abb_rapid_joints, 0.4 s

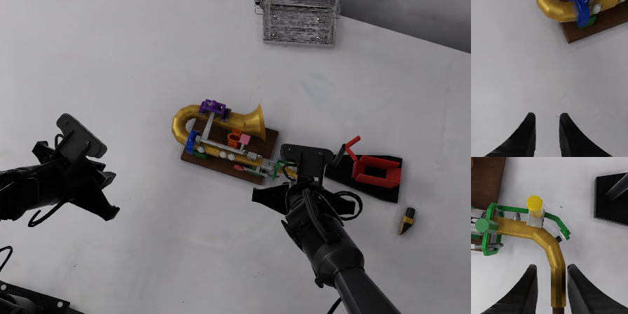R joints 35 109 -62 -25 26 47, 355 -70 62, 42 9 -90, 21 -98 0, 21. L joints -6 66 -29 -23 29 35, 255 242 135, 49 -20 -85, -37 -93 0, 18. Camera 91 -45 899, 32 12 -94, 34 -94 0
T_ROB_R: MoveAbsJ [35.3,109.2,-62.4,-24.7,26.5,46.9], vmax, fine, tool0;
T_ROB_R: g_MoveTo 20.9;
T_ROB_L: MoveAbsJ [-5.7,65.7,-29.0,-23.3,28.7,35.4], vmax, fine, tool0;
T_ROB_L: g_MoveTo 17.7;

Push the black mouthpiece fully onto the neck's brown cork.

T_ROB_R: MoveAbsJ [32.7,104.4,-60.9,-18.8,31.2,40.1], vmax, fine, tool0;
T_ROB_R: g_MoveTo 20.5;
T_ROB_L: g_MoveTo 17.3;
